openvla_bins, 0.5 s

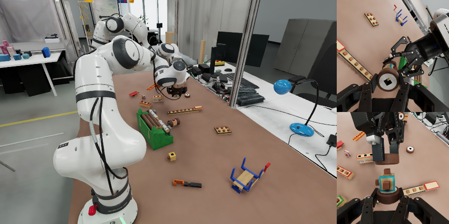R 58 -125 1223, 0 36 93, 100 -3 1, 52. L 56 -205 1252, 5 93 -35, -49 -28 -82, 52. Camera 716, 0 -85 -53

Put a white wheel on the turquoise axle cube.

128 128 128 128 128 128 32 128 129 128 128 128 128 33
